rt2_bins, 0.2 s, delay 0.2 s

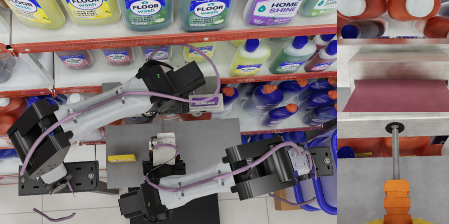R 55 27 57, 73 -2 -68, -1 -100 2, 15. L 165 31 102, 15 1 -99, 0 -100 -1, 85. Camera -84 22 1116, 22 -1 -98, -6 -100 0

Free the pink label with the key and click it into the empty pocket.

0 128 128 128 128 128 128 255 128 128 128 128 128 128 23
